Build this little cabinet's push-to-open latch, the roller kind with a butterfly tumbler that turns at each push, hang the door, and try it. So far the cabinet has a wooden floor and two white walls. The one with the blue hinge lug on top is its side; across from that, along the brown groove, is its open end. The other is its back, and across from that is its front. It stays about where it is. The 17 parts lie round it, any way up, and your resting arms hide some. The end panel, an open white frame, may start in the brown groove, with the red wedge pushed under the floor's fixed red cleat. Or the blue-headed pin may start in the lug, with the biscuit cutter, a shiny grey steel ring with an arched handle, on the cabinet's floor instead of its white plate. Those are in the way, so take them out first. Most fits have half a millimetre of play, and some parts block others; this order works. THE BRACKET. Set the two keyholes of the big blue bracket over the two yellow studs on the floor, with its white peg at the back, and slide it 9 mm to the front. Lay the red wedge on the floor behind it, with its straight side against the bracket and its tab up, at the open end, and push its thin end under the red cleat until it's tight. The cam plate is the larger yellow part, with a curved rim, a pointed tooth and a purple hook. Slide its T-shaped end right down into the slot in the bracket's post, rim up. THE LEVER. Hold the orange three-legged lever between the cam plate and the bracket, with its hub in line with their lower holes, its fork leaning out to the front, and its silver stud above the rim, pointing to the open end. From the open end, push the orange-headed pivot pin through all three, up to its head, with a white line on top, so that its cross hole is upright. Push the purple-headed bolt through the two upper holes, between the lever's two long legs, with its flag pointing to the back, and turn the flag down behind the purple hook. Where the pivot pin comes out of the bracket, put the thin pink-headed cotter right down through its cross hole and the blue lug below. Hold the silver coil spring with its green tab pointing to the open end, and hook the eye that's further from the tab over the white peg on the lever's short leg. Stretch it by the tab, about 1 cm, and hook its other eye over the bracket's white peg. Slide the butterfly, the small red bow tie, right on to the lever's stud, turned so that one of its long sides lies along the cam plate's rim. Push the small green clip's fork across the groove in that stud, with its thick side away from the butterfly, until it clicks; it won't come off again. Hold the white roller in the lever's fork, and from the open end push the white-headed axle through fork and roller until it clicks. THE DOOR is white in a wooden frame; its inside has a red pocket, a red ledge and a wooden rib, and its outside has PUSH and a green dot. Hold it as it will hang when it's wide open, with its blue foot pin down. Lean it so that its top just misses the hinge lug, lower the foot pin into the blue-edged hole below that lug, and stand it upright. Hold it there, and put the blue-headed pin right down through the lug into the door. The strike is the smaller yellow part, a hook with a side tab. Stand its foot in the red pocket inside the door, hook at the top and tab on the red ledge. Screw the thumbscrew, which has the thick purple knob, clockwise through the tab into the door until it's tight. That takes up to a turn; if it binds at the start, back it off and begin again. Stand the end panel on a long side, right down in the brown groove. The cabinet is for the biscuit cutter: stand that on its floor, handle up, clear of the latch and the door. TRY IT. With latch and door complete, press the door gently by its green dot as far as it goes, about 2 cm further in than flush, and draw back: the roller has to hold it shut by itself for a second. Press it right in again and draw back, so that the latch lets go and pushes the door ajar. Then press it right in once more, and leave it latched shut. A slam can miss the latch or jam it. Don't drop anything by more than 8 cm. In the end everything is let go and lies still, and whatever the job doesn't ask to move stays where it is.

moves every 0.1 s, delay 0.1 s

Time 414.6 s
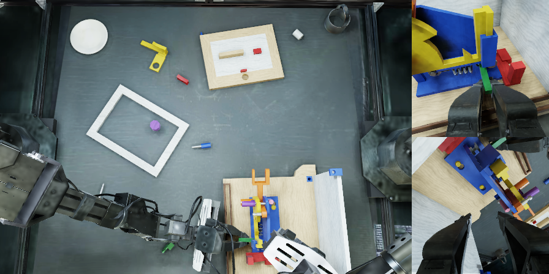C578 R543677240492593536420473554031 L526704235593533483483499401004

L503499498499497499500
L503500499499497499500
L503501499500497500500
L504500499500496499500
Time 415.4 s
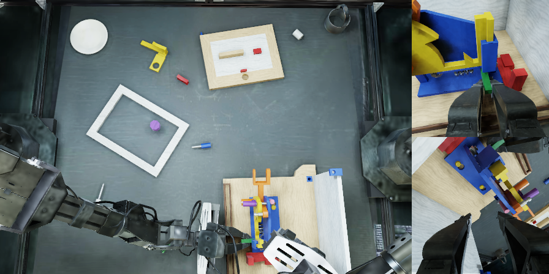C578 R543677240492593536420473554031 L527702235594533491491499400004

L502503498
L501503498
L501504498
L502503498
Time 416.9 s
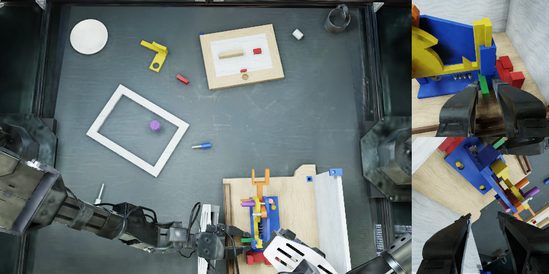C578 R543677240492593536420473554031 L528701234595531491491499400016

L496506504
L496506503
L496506502
L496506503
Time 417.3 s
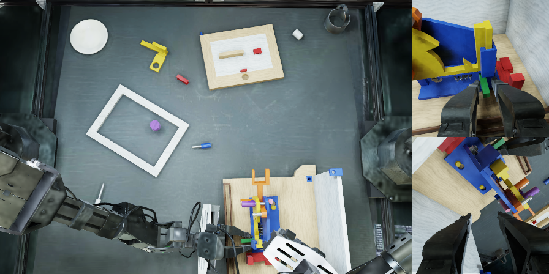C578 R543677240492593536420473554031 L528701235595531491491499400014

L496506503
L488504502
L481501502
L483502502
L484503503
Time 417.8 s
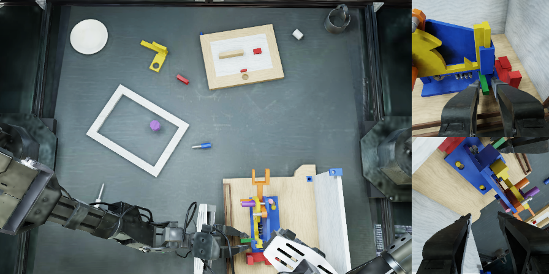C578 R543677240492593536420473554031 L525699235595531491491499400013

L483504502
L483505503
L485506504
L486507505
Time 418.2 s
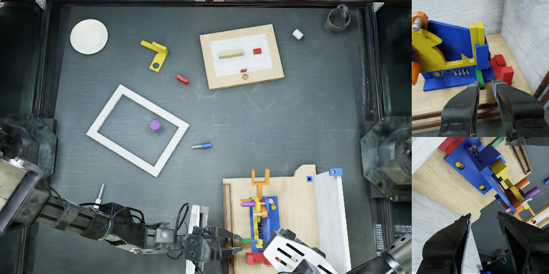C578 R543677240492593536420473554031 L521698233595530490490499401013

L487506507
L487506507
L488506508500498502500
L491508507
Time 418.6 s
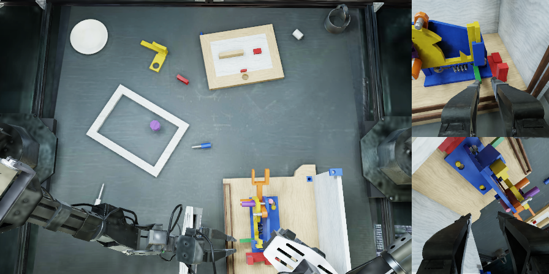C578 R543677240492593536420473554031 L518696233595530490490499401013

L493510507500498503500
L495510507500498503500
L496510508500498503500
L496510507
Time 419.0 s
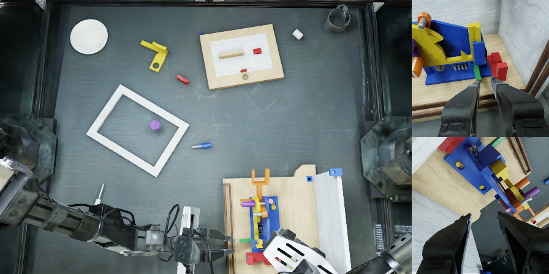C578 R543677240492593536420473554031 L517696233595530491491498400013

L496510508
L496510507
L496510507
L496510507
L496510507
L496510507
L496509506
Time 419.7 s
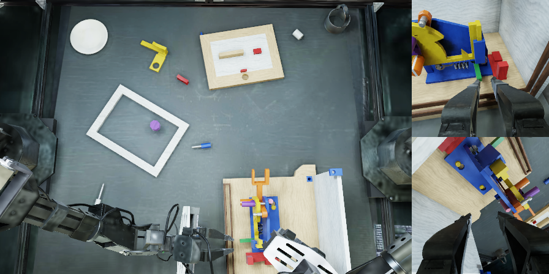C578 R543677240492593536420473554031 L517697234595531491491498400013

L498507505
L499504503
L500504503
L499504503
L500504503
L500504503
L500504503
L499504502
L500504503
L500503502
L500503502
L500503502
L499504502
R500482506 L499504502
R500464512 L500503502
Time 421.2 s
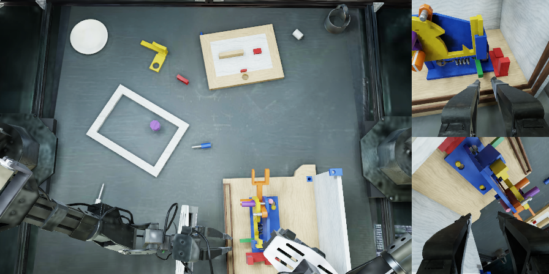C578 R543677240492593536420473554031 L516698234594532491491498400013

R491461525499511503504 L500503502
R484469535498523505500 L500503503
R476488544498535507505 L500503502
R472503549497542508500 L500503502
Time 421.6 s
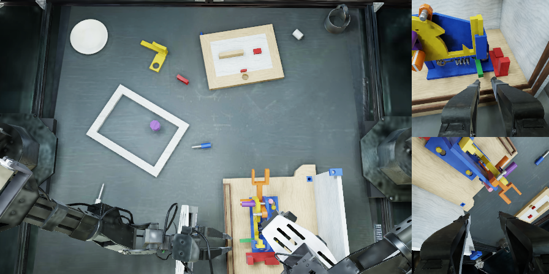C578 R540667250496593537432471567035 L516698234594532491491498400013

R469513549497545509500 L500503502
R468518549497546509500 L500503503
R468518548497545509505 L500503502
R468519548497545509505 L500503502
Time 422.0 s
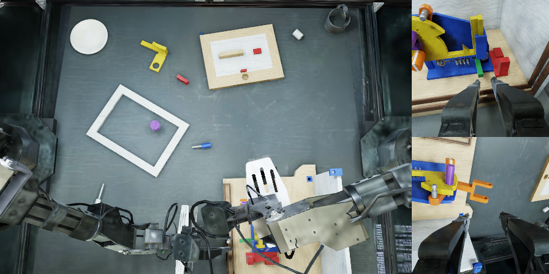C578 R531670267506594533482468593037 L516698234594532491491498400013

R468519548497546509506 L489492500503502501500
R468519548497545509500 L477480499505504502500
R468518549497545509500 L481480488516515505500
R468519548497545509500 L490488477525525508500
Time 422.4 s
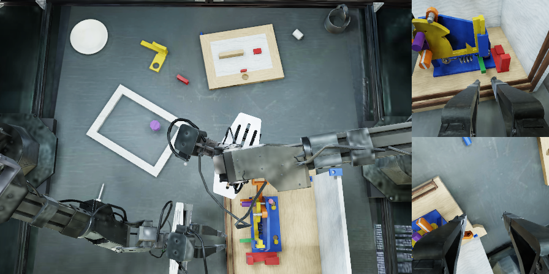C578 R519678286514596523546473585044 L511694234593536488485507401013

R467518549498545509505 L493496476528531513500
R467518550498545509505 L495496479526533516500
R467517550497545509500 L487487485520534521500
R468518551497546509500 L478482490514533525500
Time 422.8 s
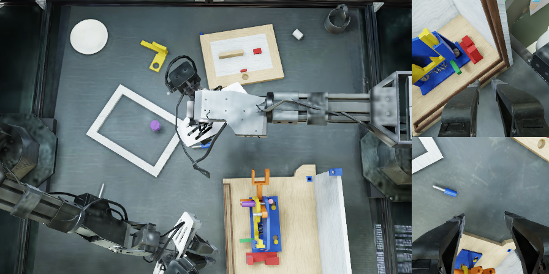C578 R508685303515598513587481545048 L506695226573561469443529423013

R467517551498545509500 L472476497515534522500
R468517551498545509500 L470476503519538516500
R468516550498545510500 L473484501521540511500
R468515551498545510500 L477493497521540508500
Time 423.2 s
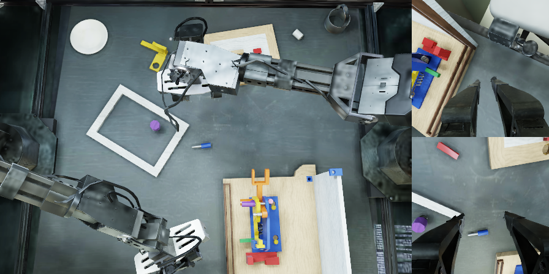C578 R498691319510599504599490497048 L497690226542582460413524458013

R472513545498539508500 L480503491521540509500
R477510538498533507500 L480514486522540512500
R486504522499519505500 L479519486523540514500
R492498509500507503500 L478519488523539515500
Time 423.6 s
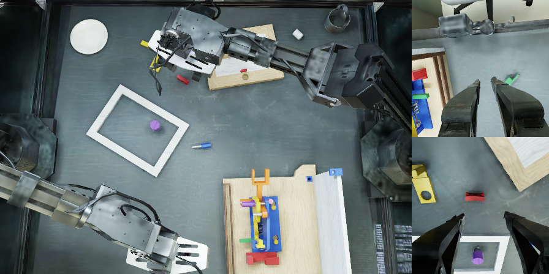C578 R489697334503600499587497452048 L489691225513595470402516511013

R496495502 L480515495524538516500
R496494500 L481511501525537516500
R497494499 L485506504523531515500
R497495499 L487503505520526513500
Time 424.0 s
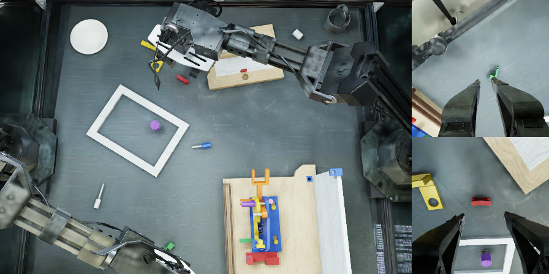C578 R489698336502600499586498448048 L482697224484599504420484558013

R497496499 L494500502512515508500
R497495499 L498499500505507504500
R497495499 L501499498
R497496499 L501499498
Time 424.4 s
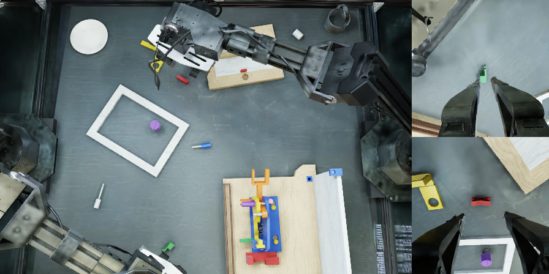C578 R489698336502600499586498448048 L480697225478596517430473566013

R497496499 L501498498
R497495499 L501499497
R497495499 L501499497
R497495499 L501499498
R497495499 L501499497
R497495499 L501499497
R498496499 L500499498
R497496499 L501499498
R497495499 L500499498
R498496499 L500499498
R497496499 L501499498
R497495499 L501499497
R498496499 L500499498
R497495499 L500499498
R498496499 L500499498
R498496499 L500499497
R497495499 L500499497
R497495498 L500500498
R498496499 L501499498
R497496499 L500500497
R498496499 L501500497
R497504499 L499508501501500500500
R496510498501501501500 L498515504
R498511498 L497515504502499501500
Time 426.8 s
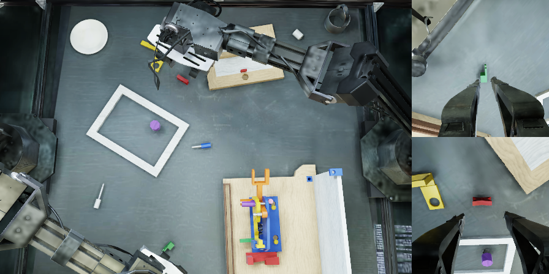C578 R488698336501600499585499448048 L480698225479596517430473566013

R499512497501501500500 L496515504502499501504
R499511496 L495514505
R499511496500501500500 L496514505
R499508496 L496511503
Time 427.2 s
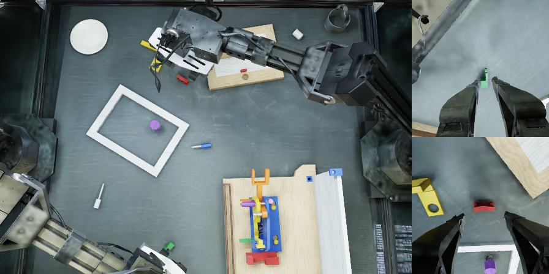C578 R488703336500600499584499446048 L479703226479596518430472566016

R499506497 L497511503
R499507496 L497510503
R499507496 L496511504
R499507497 L496511504
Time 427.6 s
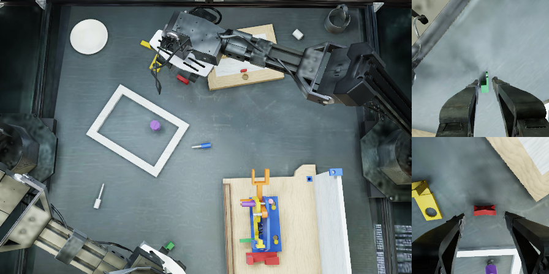C578 R488705336500600499584499446048 L479705227479596518430472566016

R499505496 L497509503
R499503496 L498506503
R499501496 L497504502
R500500496 L498503502
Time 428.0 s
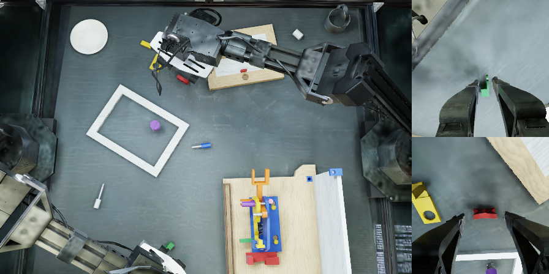C578 R488707336501600499584499446048 L478707227479596518430472566016

R499499496 L498503503
R500500496 L498503503
R499498497 L498502502
R499499496 L498502502
R499498497 L499502502
R499499497 L498502502
R499499497 L498502502
R498498496 L498502502
R499499497 L498502502
R499499497 L498502502
R499499497 L498502502
R499498497 L498502502
R499498497 L498503502
R499499497 L498502502
R498498497 L498502502
R499499496 L499502503
R499498497 L498502502
R499498498 L499502502
R499498497 L498502502
R499499497 L498502502
R499499497 L499502502
R499497497 L499503502
R499501497 L498505503
R499504497 L497507504502499501500
R499506497 L498508504
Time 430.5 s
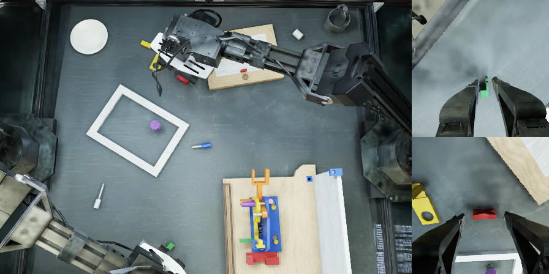C578 R488707336501600499584499446048 L478707227479596518430472566016

R500508496 L497509504
R500509496 L497507503501500501495
R499509496 L498505502501500501495
R499505497500499499495 L498503501501500501493
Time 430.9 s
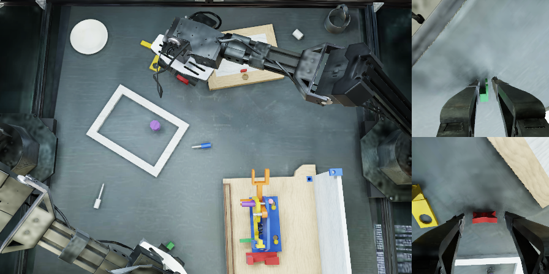C578 R488710336500600499584499446048 L478709228478596519430471565014

R500504497500500499495 L498502501500500501494
R499500498501500500490 L499501501500500500495
R498498498501499500490 L499501501
R499499497501499500490 L499501501
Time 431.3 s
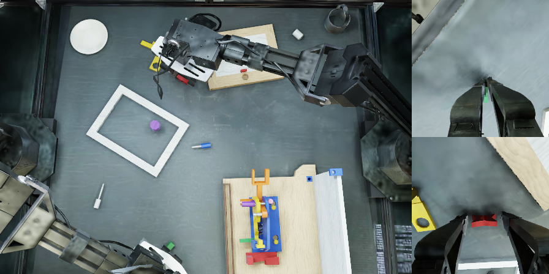C578 R488711335501600499584499446037 L477710228478596519430471565000

R499498498500499500490 L498501501
R499499497500499500490
R499498498500499500490
R499499497500499500490
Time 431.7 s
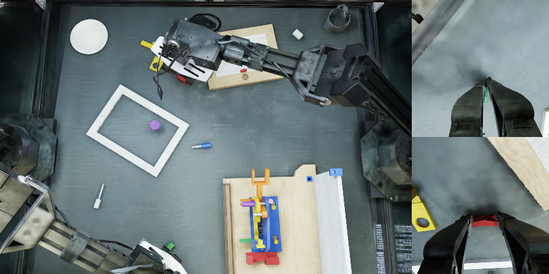C578 R488711335501600500584499446030 L477710228478596519430471565000

R498498498500499500495
R498498498500499500495
R499499498500500500495
R498499498500500501505
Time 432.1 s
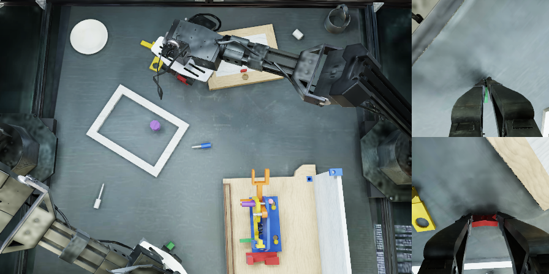C578 R488711335502600499584498446030 L477710228478596519430471565000

R498499499
R499499498
R499498498
R500498498
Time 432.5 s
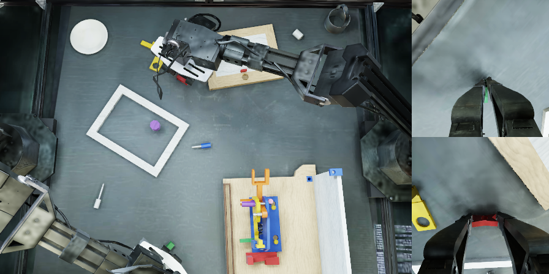C578 R488711335501600499584499446030 L477710228478596519430471565000

R500499498
R500499498
R500498498
R500499498
hold
R500499498
R500498498
R500482496501498499500
R501465494501497499500
R506460475502483496500
R508457457504469495500
R513462442504461493500
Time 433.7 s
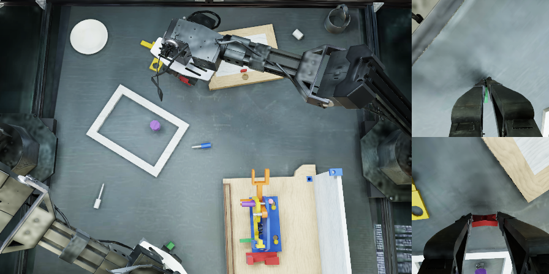C578 R491703329507600501592494460030 L477710228478596519430471565000

R516469436504458492500
R519472439504459491500
R519472442505460491500
R520473443505460490500
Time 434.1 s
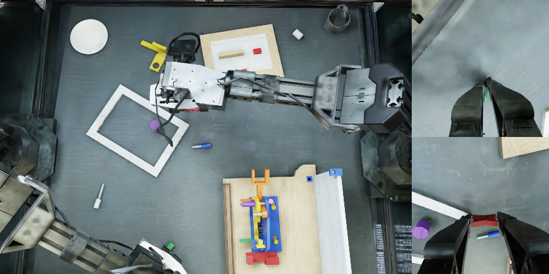C578 R497695307516598511598483511030 L477710228478596519430471565000

R520473442505459490500
R521474442504459491500
R521474442504460491500
R520475444504460491500
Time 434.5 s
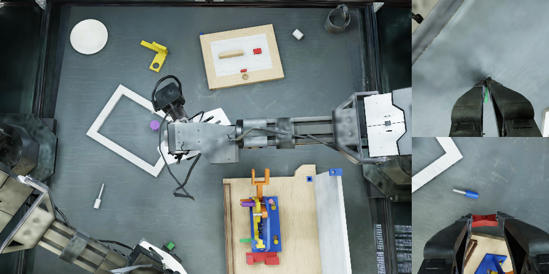C578 R504689289519596522581471551030 L477710228478596519430471565000

R520475444505460490500
R520475443505460490500
R521475442505460490500
R521476443504460491500
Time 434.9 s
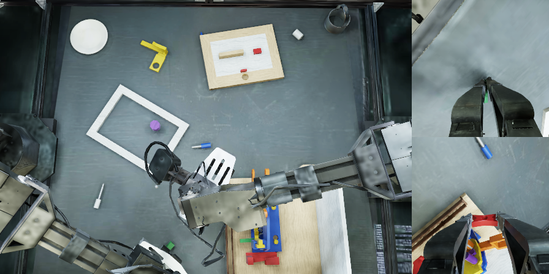C578 R511681266516591538535459584030 L477710228478596519430471565000

R521476443504459491500
R521495462503473494500
R521512481502487498500
R512512497501496500500 L498483501
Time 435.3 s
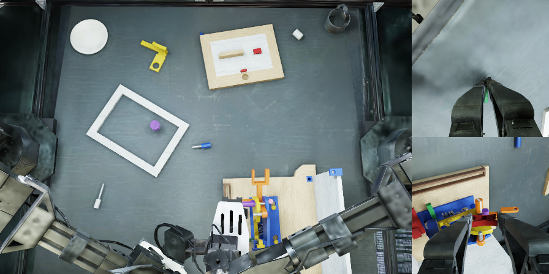C578 R519679250510589545500455589030 L477710228478596519430471565000

R504504502 L497465502
R501497501 L476460511
R500496502 L459463518
R500495502 L448467525498495500500
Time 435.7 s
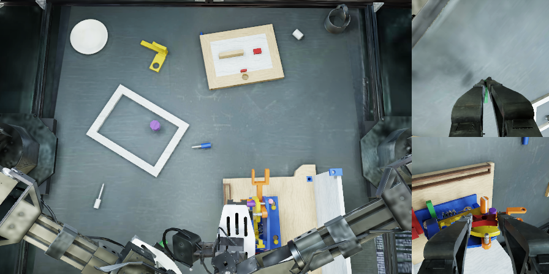C578 R521682250509588546497454589030 L472702232477595520430469565000

R499495501 L445470527498491502500
R500496502 L450465530496479505500
R499496501 L457461534494469508500
R499495501 L465458537492460511500
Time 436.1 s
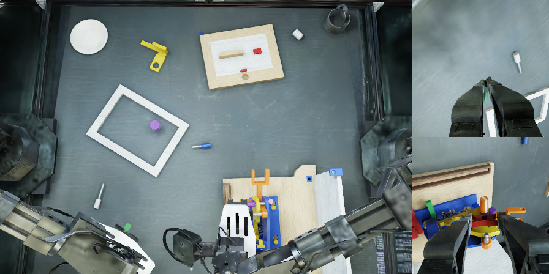C578 R521682250509588546497454589030 L454690241472595513421469553000

R499495501 L470458536491456512500
R499495501 L472458533490455513500
R499495501 L473458532490456513500
R499496501 L480461527490456514500
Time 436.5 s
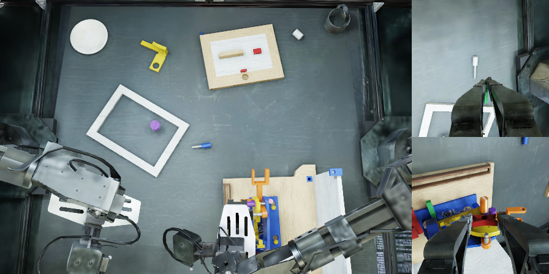C578 R521682250509588546497454589030 L443673256460589480409459503000

R499496501 L488465522489457514500
R499496502 L514480511488460515500
R499496501 L537491503486461516500
R500497501 L557503495486466515500
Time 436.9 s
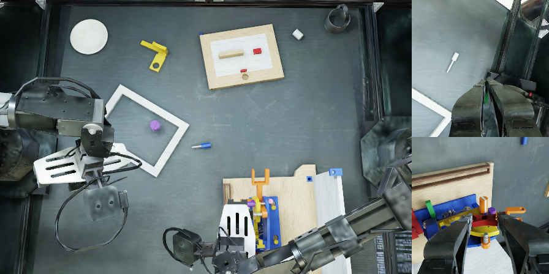C578 R521682251509588546497454589030 L443665262463580453423445468000

R499496501 L567509491486470514500
R499497501 L571513489487473513500
R500498501 L572514488488473512500
L572513489488473512500
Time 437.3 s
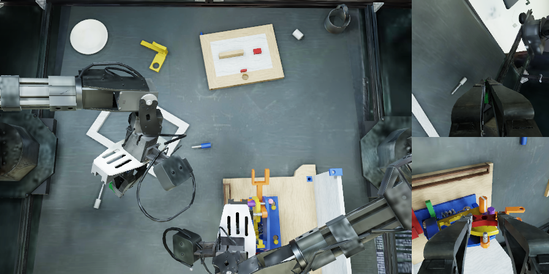C578 R521682251509589546498454589030 L464669259472565430451427452000

L573513489488473511500
R500498501 L573512491487472511500
L573513491487472512500
L564510493489476510500
